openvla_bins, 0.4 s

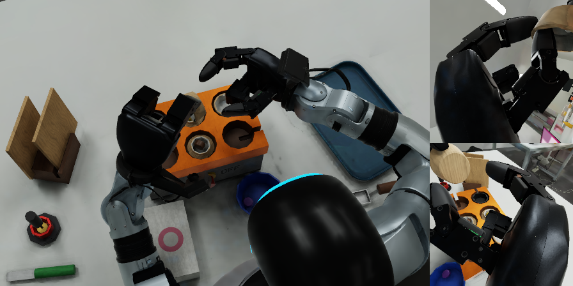R 2 -78 816, -85 48 -21, -52 -81 28, 54, tips 10 53 134, 9 115 134, -36 41 63. L -35 -64 788, 49 -73 47, -31 36 88, 2, tips 7 -85 125, 7 -89 125, -41 -45 60. Camera 950, 0 -43 -90

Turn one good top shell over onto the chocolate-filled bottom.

128 128 128 127 129 128 161 128 128 128 128 128 128 128 128 128 128 128 128 128 128 128 0 128 128 128 128 128 128 128 128 128
